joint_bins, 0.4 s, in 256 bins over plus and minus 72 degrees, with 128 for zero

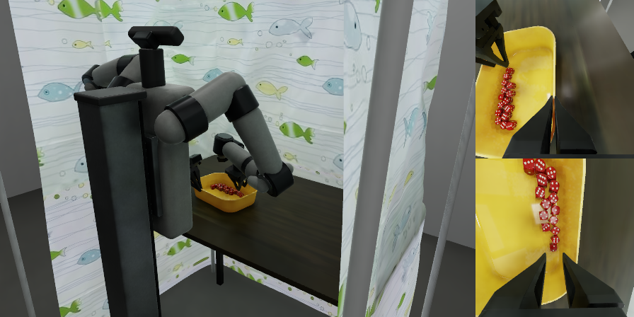R joints -20 25 -67 -124 -63 80 -75, 370 24 52, 23 16 -96, 97 -13 21, 27. L joints -41 81 -83 -119 4 -12 -25, 251 124 55, 5 -69 -73, -98 11 -17, 3. Camera -593 -760 616, 72 60 -34, 64 -77 0

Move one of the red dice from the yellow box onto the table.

132 127 130 130 128 124 131 77 128 128 128 128 128 128 128 0
